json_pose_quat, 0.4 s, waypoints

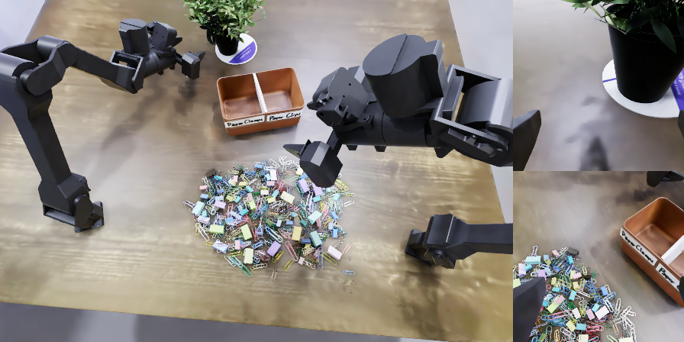R 136 -75 278, 30 70 -65, 92 -40 0, 86. L 501 228 64, 79 -50 -36, -53 -85 1, 86. Camera -108 -23 678, 37 4 -93, 9 -100 0
{"right": {"position": [0.136, -0.075, 0.278], "rotation": [0.229, -0.759, -0.499, -0.350], "gripper": 0.086}, "left": {"position": [0.501, 0.228, 0.064], "rotation": [0.159, 0.793, -0.226, 0.543], "gripper": 0.086}}

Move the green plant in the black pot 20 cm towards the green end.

{"left": {"position": [0.524, 0.171, 0.033], "rotation": [0.236, 0.695, -0.263, 0.626]}}
